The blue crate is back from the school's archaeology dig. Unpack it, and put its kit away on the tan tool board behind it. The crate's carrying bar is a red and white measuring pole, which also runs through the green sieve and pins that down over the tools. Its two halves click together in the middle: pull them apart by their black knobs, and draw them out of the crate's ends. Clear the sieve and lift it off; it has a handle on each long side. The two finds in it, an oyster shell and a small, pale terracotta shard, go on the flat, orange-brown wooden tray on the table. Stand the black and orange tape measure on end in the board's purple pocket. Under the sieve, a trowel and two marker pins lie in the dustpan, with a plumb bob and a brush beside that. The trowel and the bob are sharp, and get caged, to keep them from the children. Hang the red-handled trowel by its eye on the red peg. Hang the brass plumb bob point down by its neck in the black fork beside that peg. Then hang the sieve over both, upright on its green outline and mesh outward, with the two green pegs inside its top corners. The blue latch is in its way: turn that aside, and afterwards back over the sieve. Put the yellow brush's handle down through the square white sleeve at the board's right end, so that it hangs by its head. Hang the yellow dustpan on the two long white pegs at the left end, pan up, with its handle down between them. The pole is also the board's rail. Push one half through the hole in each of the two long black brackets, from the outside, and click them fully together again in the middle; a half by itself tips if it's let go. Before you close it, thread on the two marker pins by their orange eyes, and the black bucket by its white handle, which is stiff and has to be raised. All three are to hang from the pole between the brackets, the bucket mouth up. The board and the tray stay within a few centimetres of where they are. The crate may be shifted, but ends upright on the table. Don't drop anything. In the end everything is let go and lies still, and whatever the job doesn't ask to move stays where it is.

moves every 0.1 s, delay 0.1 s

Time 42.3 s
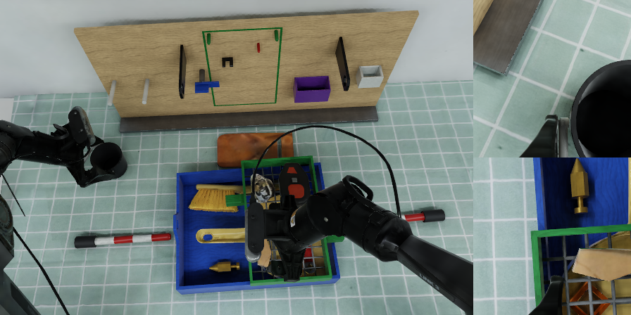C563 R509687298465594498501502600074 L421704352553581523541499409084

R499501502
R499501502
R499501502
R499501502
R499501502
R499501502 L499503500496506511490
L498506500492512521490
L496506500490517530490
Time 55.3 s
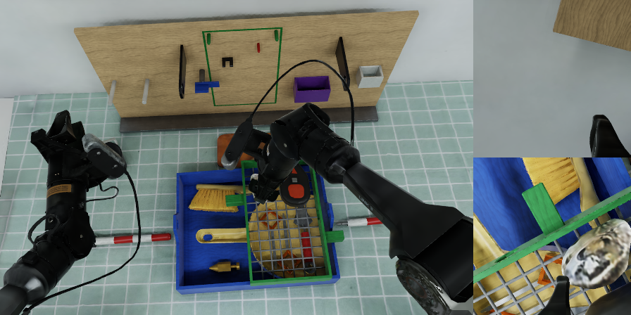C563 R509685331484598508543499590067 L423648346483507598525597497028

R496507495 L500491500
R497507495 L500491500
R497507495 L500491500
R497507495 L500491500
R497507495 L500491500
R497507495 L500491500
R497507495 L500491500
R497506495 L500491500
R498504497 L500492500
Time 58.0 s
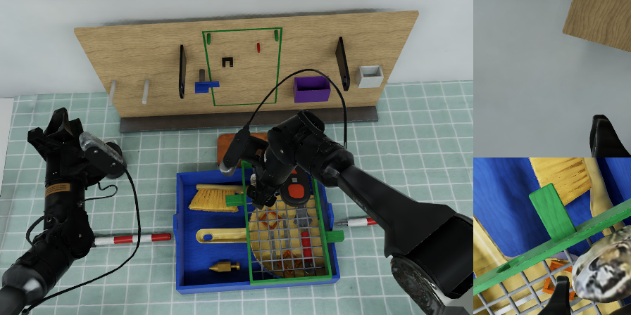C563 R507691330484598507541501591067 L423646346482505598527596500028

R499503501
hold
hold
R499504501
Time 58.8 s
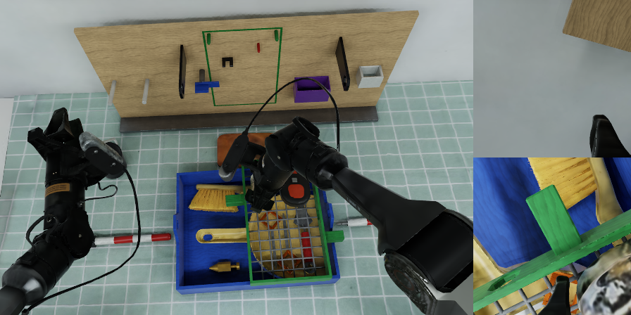C563 R507696330484598507542501591067 L423646346482505598527596500028

R499506501
hold
hold
hold
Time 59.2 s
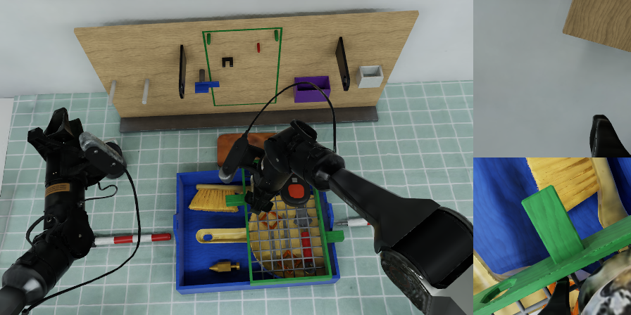C563 R507698331484598507542501591067 L423646346482505598527596500028

R500500500500500500460
R500500500500500500460
R500500500500500500460
R500500500500500500460
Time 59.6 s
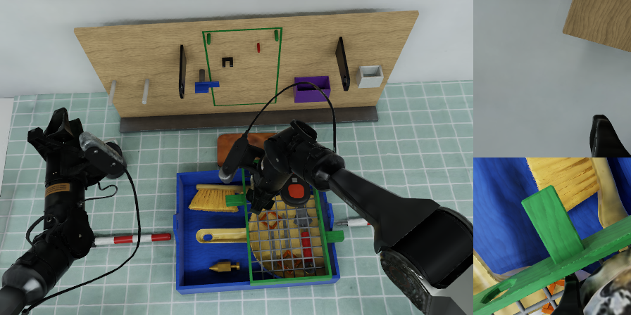C563 R507698331484598507542501591057 L423646346482505598527596500028

R500500500500500500460
R502484497
R504468494
R505455493500501500490
R505447494501502501490
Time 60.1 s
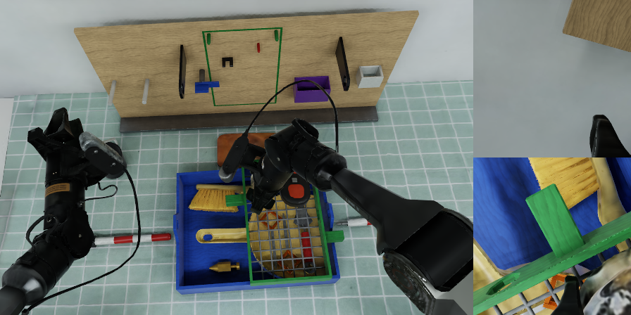C563 R507697330484598507542501591057 L423646346482505598527596500028

R500459511502516501490
R494474527502528502490
R490489543503541504490
R488499550503546505490
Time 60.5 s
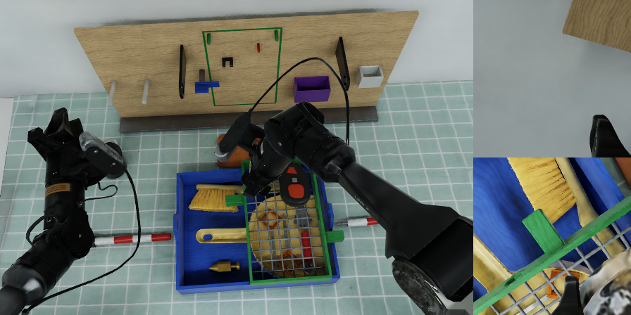C563 R505683334483598511558501582057 L423646346483505598527596500028

R488505552503549506490
R487504555505550508490
R488506552505547510490
R489507549506544511490
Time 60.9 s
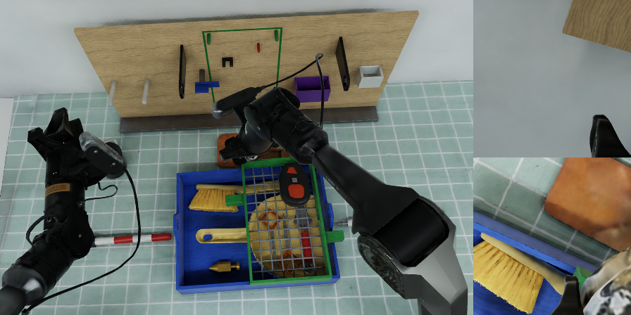C563 R500687350487597522591504541057 L423646346483505598527596500028

R492515538504534508490
R494521529502525505490
R498530518499514500490
R500535511497507497490
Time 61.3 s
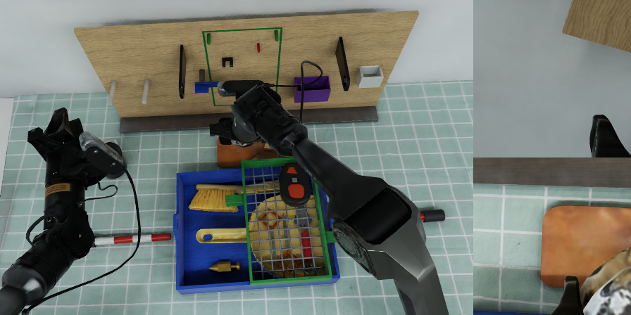C563 R497695360489595528599510505057 L423646346483505598527596500028

R501538507495503495490
R502539505495501494490
R503529504496501496490
R504519502498501497490
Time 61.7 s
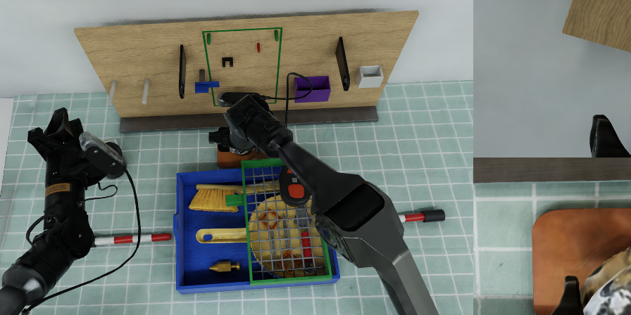C563 R497710362494597522600505501057 L423646346483505598527596500028

R503505503
R502498504
R503498503
R503498503
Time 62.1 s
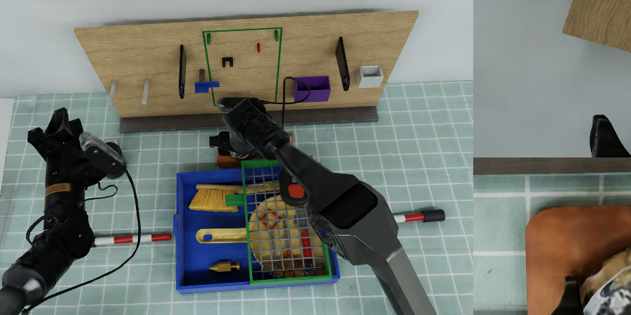C563 R497713361496598521600504501057 L423646346483505598527596500028

R503498503
R503498503
R503498503
R503498502
R503498502
R503498502
R504498502
R503498502
R503498502
R503498502
R503498502
R503498502
R503498502
R504498502
R503498501
R502498501
R502498501
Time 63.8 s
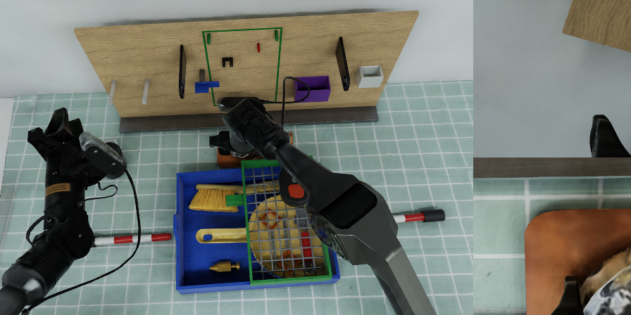C563 R497713362496598521600504501057 L423646346483505598527596500028

R502498501
R502498501
R502498501
R502498501
R502498500500500500516
R502498501500500500516
R502499501500500500513
R502499501
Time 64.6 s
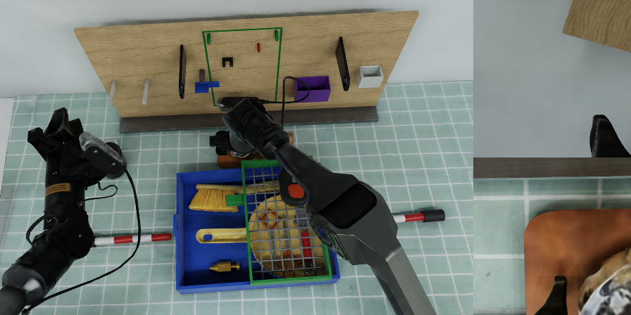C563 R497713362496598521600504501070 L423646346483505598527596500028

R502499501
R502499500
R502499500
R502477500503501502500
R502456500506501504500
R501438500509500506500
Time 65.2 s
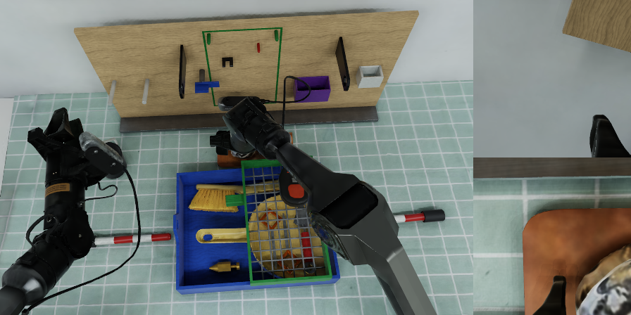C563 R497711362496598522600504501071 L423646346483505598527596500028

R501430501511500507500
R502441496510492502517
R503454492510484496517
R505473486509471488509
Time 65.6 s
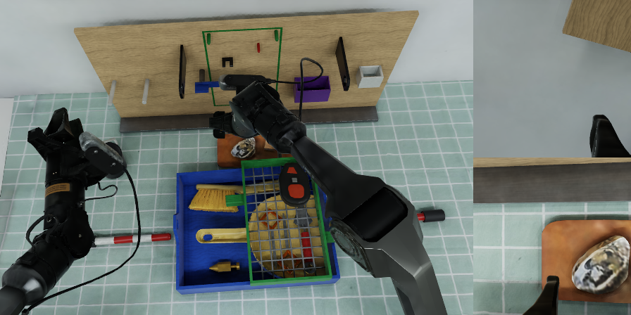C563 R498690362490594532599509504082 L423646346483505598527596500028

R506484481508462482500
R505490479508456478500
R505491478509454478500
R506490479509454478500
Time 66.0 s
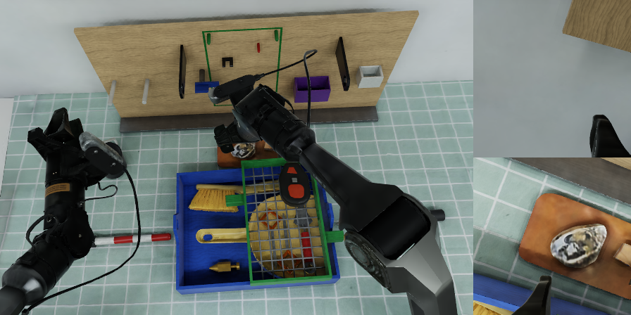C563 R501685357494594535590490542087 L423646346483505598527596500028

R506490479509454478500
R506491479509454478500
R507492478508454477500
R507493478507453477500
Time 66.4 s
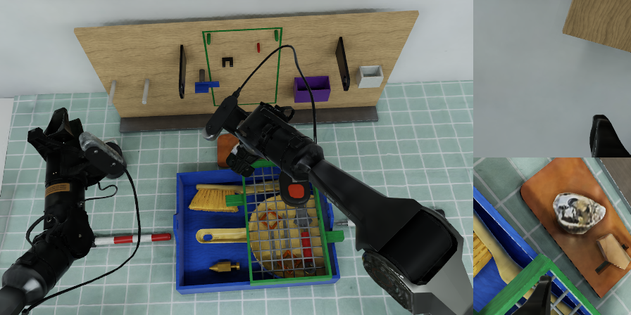C563 R504683350498592538559470575087 L423646346483505598527596500028

R508493478507453477500
R509494478507453477500
R509495477507453477500
R509496477507453476500
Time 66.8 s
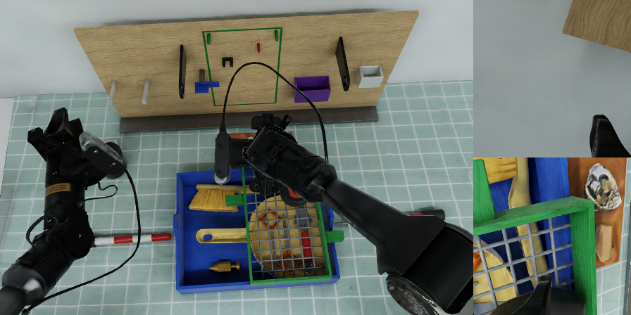C563 R508681342500590543498457590087 L423646346483505598527596500028

R509497476506453476500
R510498476506453476500
R511499476506454476500
R511500476506453475500
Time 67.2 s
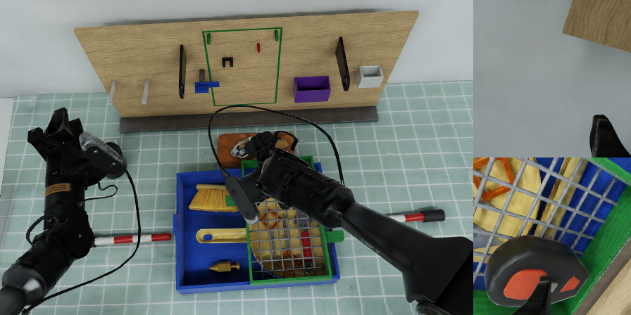C563 R513680334501588547444461573087 L423646346483505598527596500028

R511501476505453475500
R512503475505453475500
R512504475505453475500
R511507478505458477500
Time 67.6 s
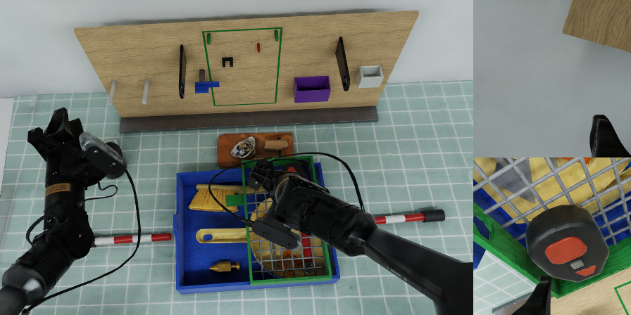C563 R518681327500586551408480533087 L423646346483505598527596500028

R509510481504463480500
R504517489503476488500
R500523496502487494500
R497517498501494499500
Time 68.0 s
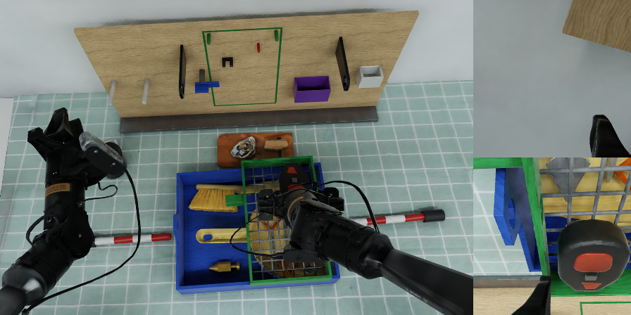C563 R521684322498585553400500497087 L423646346483505598527596500028

R497511499
R498506498
R498505497
R499506497
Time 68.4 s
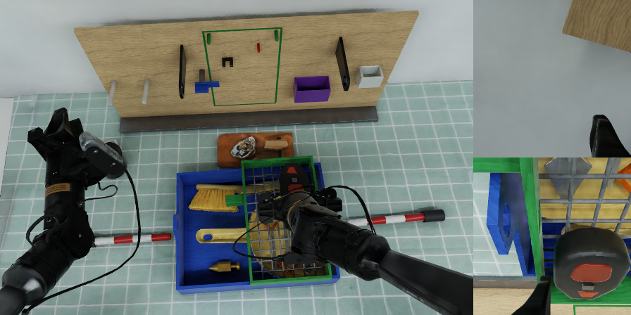C563 R521686322497584554400500494087 L423646346483505598527596500028

R499506497
R499506497
R499505497
R499505497
R499504497
R499504497
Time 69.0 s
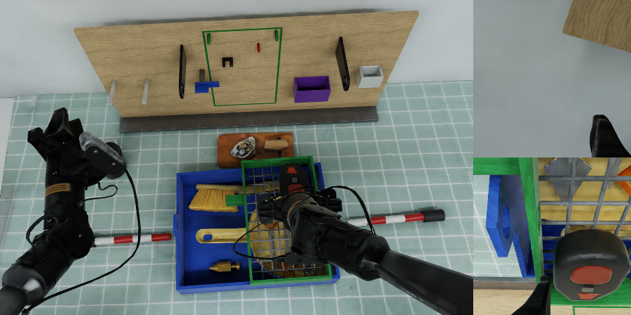C563 R521687322496584554400500494087 L423646346483505598527596500028

R499504497
R500504498
R500503498
R499503498
R499503498
R499503498
R499503498
R499503498
R499503498
R500502498
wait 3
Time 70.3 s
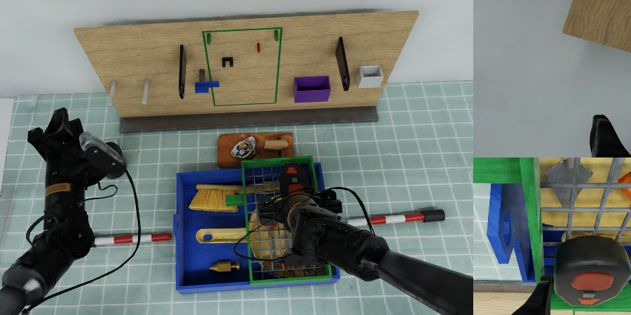C563 R521688321496584554400500493087 L423646346482505598527596500028

hold
R498508501500501500500
R496516502500503500500
R495520504500504501500
R496519506500504501500
R498511512
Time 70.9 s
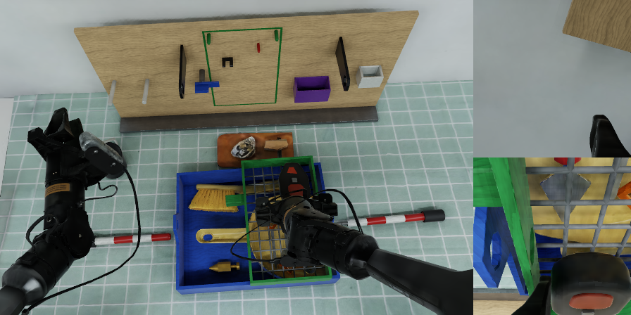C563 R520693322498584554400500496087 L423646346483505598527596500028

R499505516
R500500521
R500497524
R499496524
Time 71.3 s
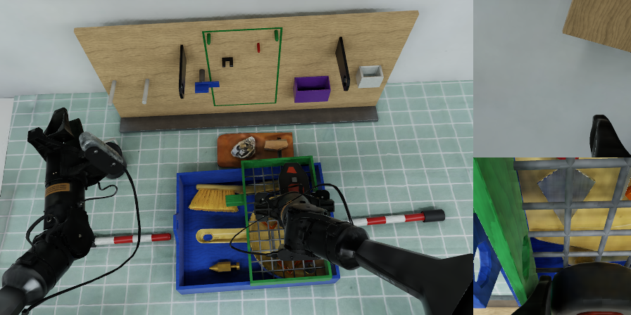C563 R520696326499584553400500498087 L423646346482505598527596500028

R499496523
R499497516
R499497510
R499499505500501501480
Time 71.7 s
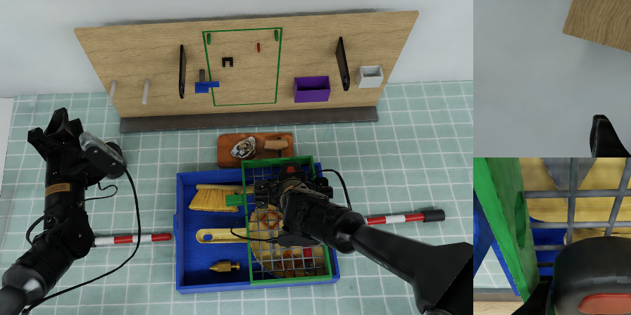C563 R520695332499584554400500497087 L423646346482505598527596500028

R499499504500501501480
R499502504500501501490
R498504503
R498503503
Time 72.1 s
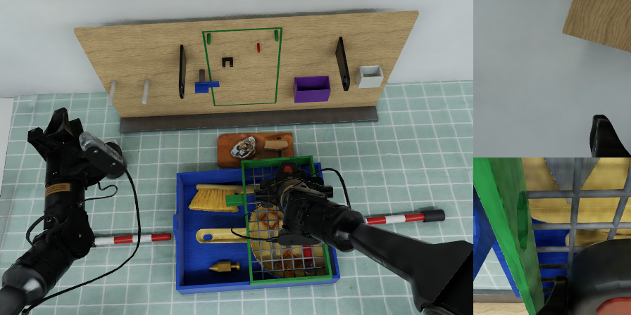C563 R520696332499585553400501497068 L423646346482505598527596500028

R499501503
R499500503
R500500502
R500500502
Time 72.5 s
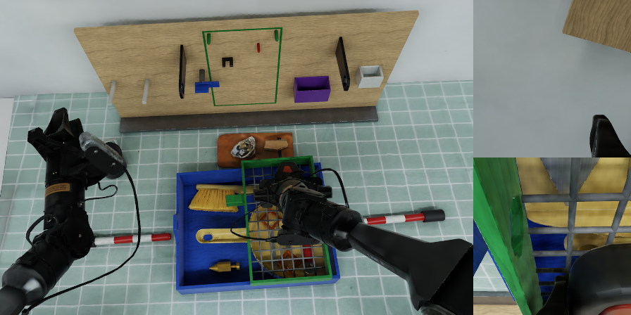C563 R520697332499585553400500497068 L423646346482505598527596500028

R500500502
R500500502
R499500502
R500500502
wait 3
R500499501501500500460
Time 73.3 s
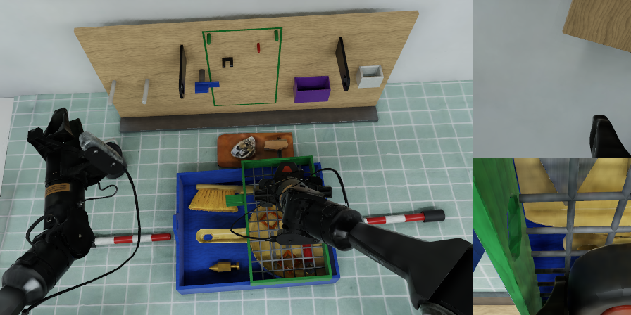C563 R520697332498585553400500497068 L423646346482505598527596500028

R500499501501500500460
R500499500500500500460
R500499500500500500460
R500500500500500500460
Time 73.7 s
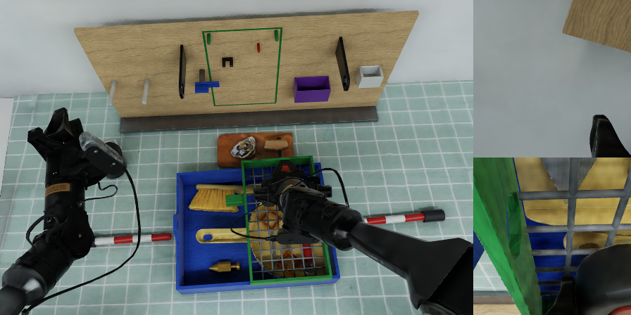C563 R520697333498584554400499498061 L423646346482505598527596500028

R500490496
R500480493
R500464491
R499449492
R493448494500503505490
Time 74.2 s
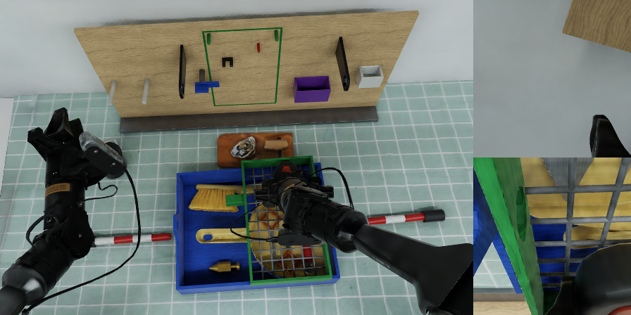C563 R520693331498585553400499498061 L423646346482505598527596500028

R488453494499505510490
R476473495496512522490
R466489497494517533490
R459496501493522541490
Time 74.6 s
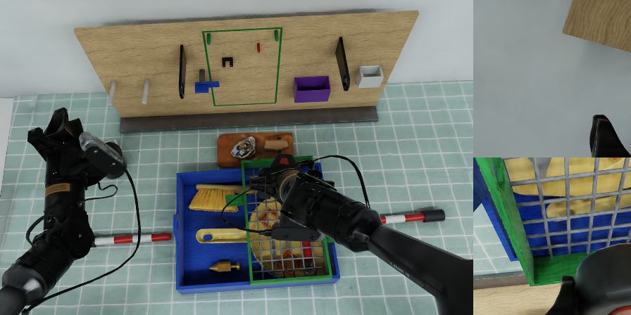C563 R516682330492586551401487506061 L423646346482505598527596500028

R457495506493526545490
R462494510492528545490
R466491513491529545490
R471486518491530545490
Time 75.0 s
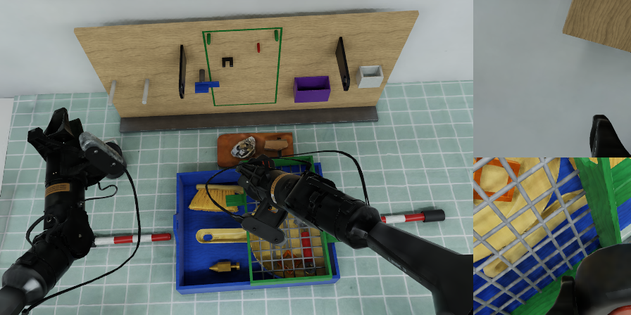C563 R504683330471582549418452530061 L423646346482505598527596500028

R475482522491531545490
R483478527492533545490
R488475530492533545490
R497473534493534545490
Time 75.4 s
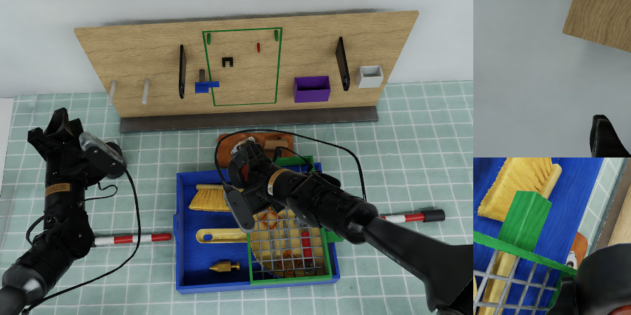C563 R496681337453568556468428561061 L423646346482505598527596500028

R503471536494534545490
R513470537496535545490 L521507508499506504500
R519470538497535545490 L541514516498511508500
R529470538499536544490 L558521520498515510500
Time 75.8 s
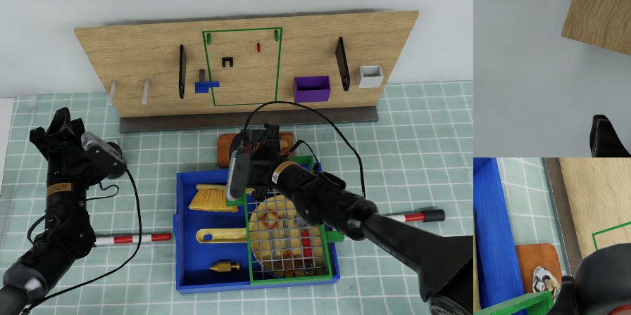C563 R497676347450551570526432568061 L425647347485506599526596498028

R536470538500536544490 L566524520499516512500
R545471536502536543490 L570525515501517513500
R552472533504536542490 L573525511502517513500
R559474528507536540490 L575526504502518513500
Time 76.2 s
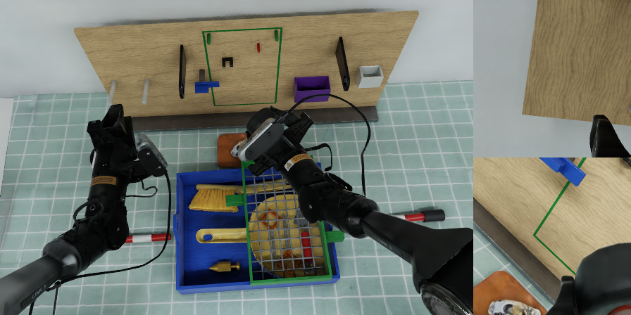C563 R509670359463533587576457549061 L446655354502507600515599492028

R564476524509536539490 L576527500503519512500
R557480522509531532490 L568526505504513510500
R548483521509525525490 L561523512505508509500
R529486514507515514490 L539519530506493506500
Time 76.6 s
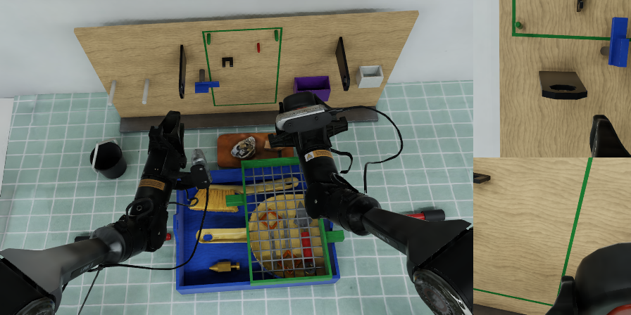C563 R525667366486520597598487517061 L467663355518507598504600492028

R514485508506508508490 L518518545507481503500
R504483504505503504490 L503516540505479501500
R501483504505502503490 L496515527503483501500
R501483503505501502490 L497510512501490502500
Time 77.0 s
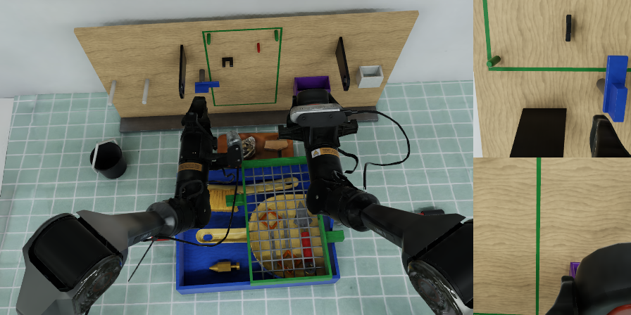C563 R532668369496518598600496505061 L477670368504501600501600499028

R501483503505501502490 L499506504501495502500
R501484503505501502490 L501503500
R501484503505501502490 L501503499
R501484503505501502490 L501503499
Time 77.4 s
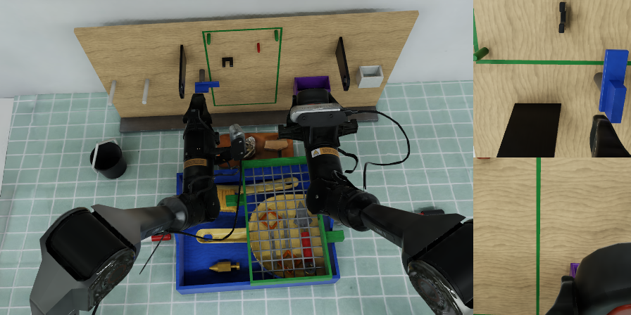C563 R532668369496517598600497504061 L476671370498500600501600500028

R501484503505501501490 L501503499
R501484503505501501490 L502503499
R501484503505501501490 L501503499
R501484503505501501490 L501502499
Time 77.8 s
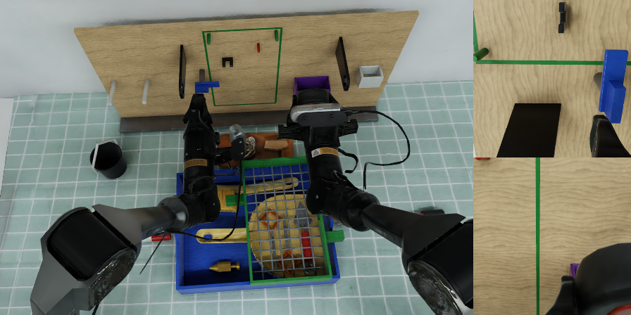C563 R532668369496517598600497504061 L476671370498500600500600500028

R501484503504501501490 L501502499
R501485503504501501490 L501502499
R501486503504501501490 L501502499
R501487502504501501490 L501502499
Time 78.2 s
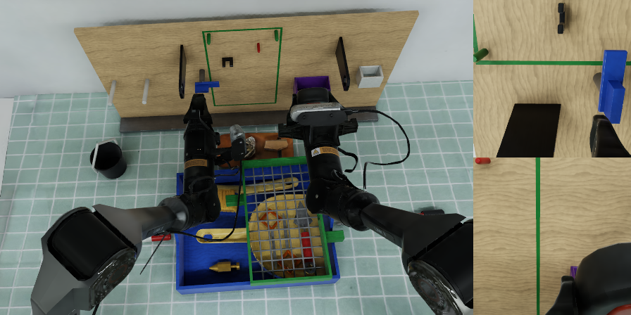C563 R532667369496517599600498504061 L476671370498500600500600500028

R501487502504501501490 L501502499
R501487502504501501490
R501488502503501501490
R501489502503501501490
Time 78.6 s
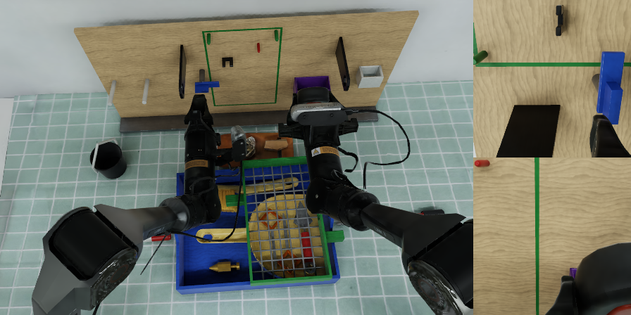C563 R532667369497516599600498504061 L476671370498500600499600500028

R501489502503501501490
R501489502503501501490
R501488502503501501490
R501488502503501501490
R501490501
R501491501
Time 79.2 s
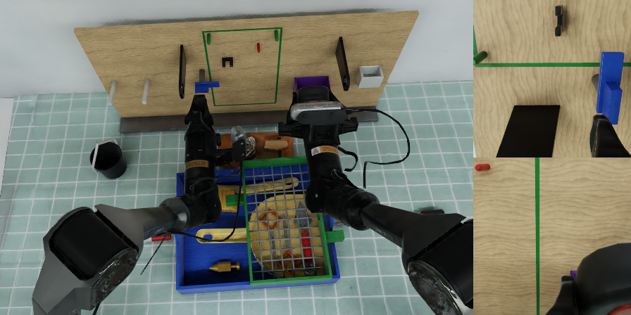C563 R532666369497516599600498504061 L476671370498500600499600500028

R501491501
R501491501
R501491502
R501492503
R501493503
R501494503
